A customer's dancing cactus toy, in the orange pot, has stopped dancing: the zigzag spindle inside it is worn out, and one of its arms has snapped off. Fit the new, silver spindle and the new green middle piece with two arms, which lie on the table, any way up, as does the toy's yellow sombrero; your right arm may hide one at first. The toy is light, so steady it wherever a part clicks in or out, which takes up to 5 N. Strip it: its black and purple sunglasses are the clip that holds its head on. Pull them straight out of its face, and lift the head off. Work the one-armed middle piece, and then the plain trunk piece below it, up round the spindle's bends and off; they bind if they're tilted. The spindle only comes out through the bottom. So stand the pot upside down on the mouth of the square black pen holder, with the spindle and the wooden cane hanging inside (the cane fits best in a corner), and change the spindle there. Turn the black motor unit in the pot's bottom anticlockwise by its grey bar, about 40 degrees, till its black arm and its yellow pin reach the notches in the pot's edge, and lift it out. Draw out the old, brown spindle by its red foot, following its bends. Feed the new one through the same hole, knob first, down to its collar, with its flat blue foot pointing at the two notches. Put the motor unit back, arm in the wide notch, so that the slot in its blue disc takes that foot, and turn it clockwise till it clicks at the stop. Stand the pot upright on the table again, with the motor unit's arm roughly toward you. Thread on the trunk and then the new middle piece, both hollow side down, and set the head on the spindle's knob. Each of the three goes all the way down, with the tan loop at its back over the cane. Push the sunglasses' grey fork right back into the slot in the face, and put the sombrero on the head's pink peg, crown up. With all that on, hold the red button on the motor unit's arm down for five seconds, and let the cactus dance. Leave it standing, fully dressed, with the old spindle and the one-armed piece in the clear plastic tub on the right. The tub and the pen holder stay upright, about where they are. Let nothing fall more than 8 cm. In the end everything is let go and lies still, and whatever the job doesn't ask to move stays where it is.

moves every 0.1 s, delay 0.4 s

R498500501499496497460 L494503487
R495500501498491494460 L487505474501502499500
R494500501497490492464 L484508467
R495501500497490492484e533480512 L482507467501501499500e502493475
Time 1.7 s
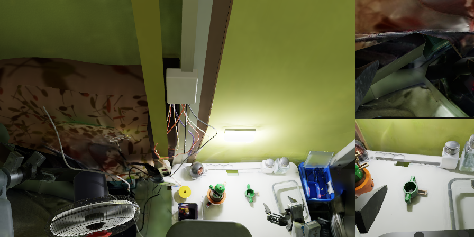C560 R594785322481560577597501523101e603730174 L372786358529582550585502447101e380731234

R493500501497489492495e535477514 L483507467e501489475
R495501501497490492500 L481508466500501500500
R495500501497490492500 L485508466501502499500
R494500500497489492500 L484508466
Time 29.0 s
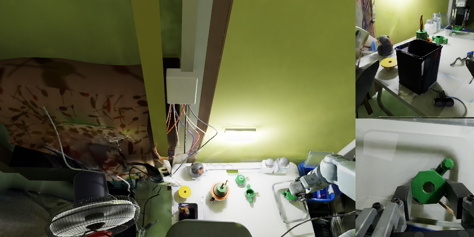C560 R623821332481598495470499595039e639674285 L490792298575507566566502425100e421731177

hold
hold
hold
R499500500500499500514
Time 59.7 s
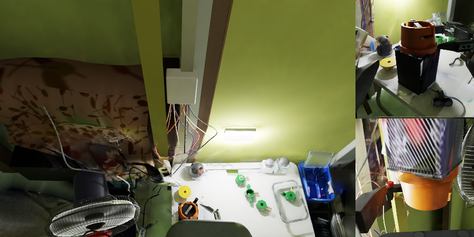C560 R515795309417495555444499417101e627746209 L490792297575506566566502425100e422731176

R501497500461499528500e506495505 Le513505496
R499499498456498532500 Le514505496
R499499499455498532500
R499500498456498531500
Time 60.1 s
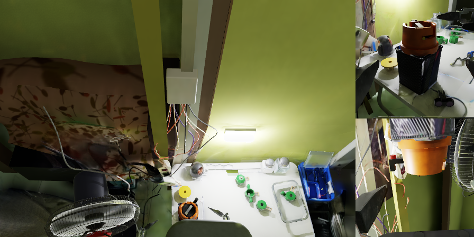C560 R521788305418495557444485418101e634736209 L490792298575507566566502425100e424732176

R499499498457498531500
R498499498457498532500 L511503508
R499499499457499531500 L522506517
R505500513472499513460 L524504520
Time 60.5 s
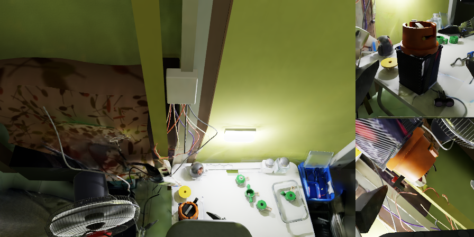C560 R521788305419496558465423446101e636735212 L490792298575506566566502425100e426733175

R510499526487498495460 L521503518
R512492531495499491460 L517504514
R509491530494499491460e511487514 L510502507
R510494531491498489466e510488517 L503501502e492502504
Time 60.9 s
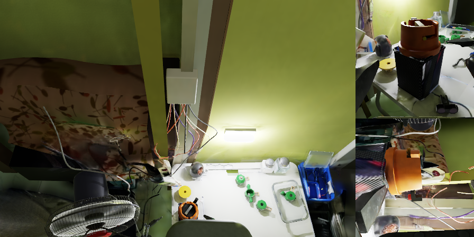C560 R521788306419499559504400504096e637734214 L495794302575507566566502425100e429738177

R508491525495498491479 Le489499504
R507491525495498491493 L501500498
R508495527490498488500 L502499499
R508490530491498486500
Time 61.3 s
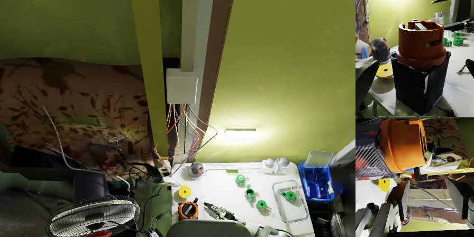C560 R526788317420518557492402519040e642728221 L501795307575507566566502425100e432744179

R505489526491498487500
R503491521491498487500
R501491519491498487500 Le494499502
R498492514490498487500 Le493499503
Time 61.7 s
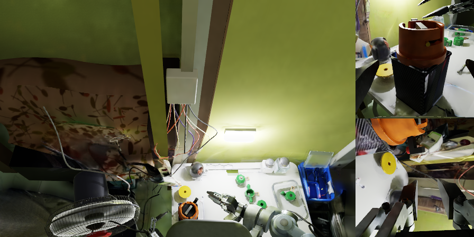C560 R530787330424541551473410533027e645727231 L501795307575507566566502425100e429743180

R497491512491498487500
R494492507491498487500
R492493503490498487500
R489493498489497488500
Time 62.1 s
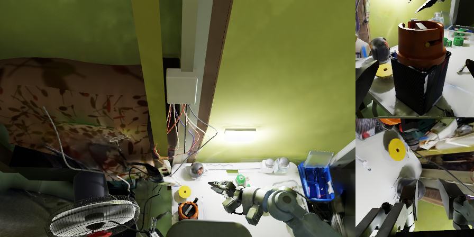C560 R532786336433561542457422544027e644733241 L501795307575507566566502425100e428743180

R488494496489498488500
R487495491489498487500
R485496486489498487500e482489560
R482496482490498487500e494459566
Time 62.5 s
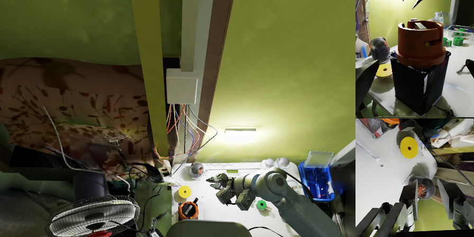C560 R530784337446579529441440554027e636743259 L501795307575507566566502425100e428743180

R483497479489497486500
R484498476490497486500
R485499479492498488500e480448554
R489500482493498490500e481459539
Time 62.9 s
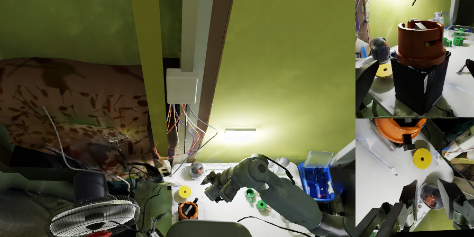C560 R524782331461591514431461561027e627743282 L501795307575507566566502425100e428743180

R492500487495499492500
R493500488496499494500
R493500489496499496500e487481517
R495500492497500496500
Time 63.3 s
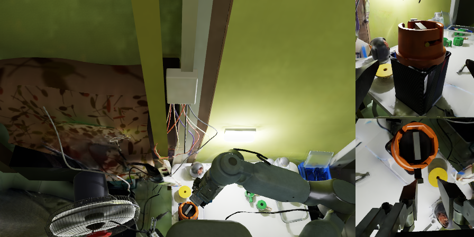C560 R516781321477597499424483563027e621724305 L501795307575507566566502425100e428743180

R496500495498500497500
R497500493498500498500
R497500494498500498500e494477509
R497500494498500498500e493471511
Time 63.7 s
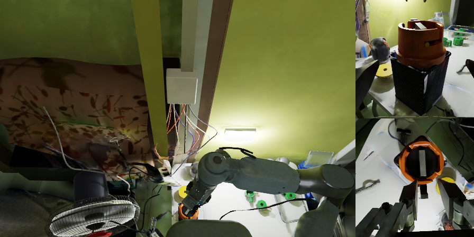C560 R513781316485599493422492562027e615715314 L501795307575507566566502425100e428743180

R499500498500500497500
R498500496499500497500
R499500497e495488505
Re499489502
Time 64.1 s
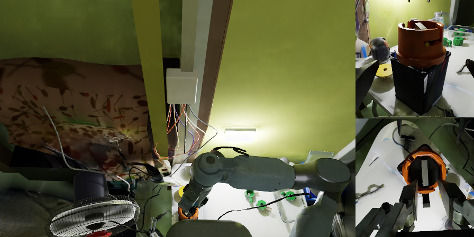C560 R511781313488599490422497563027e611710318 L501795307575507566566502425100e428743180

R502500502
hold
hold
hold
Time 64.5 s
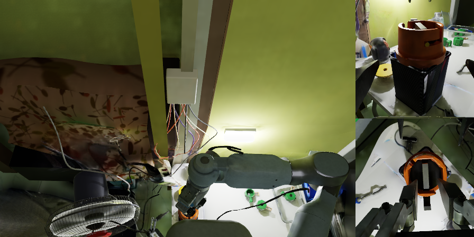C560 R511781312490599489422499563027e609705320 L501795307575507566566502425100e428743180

hold
R499507499 L508502507
R499514498 L516503514
R499511498e499490502 L513501512
R499509498e498483503 L511501510
R501509501 L511504511e498511510
R501509499 L511502511e496511511
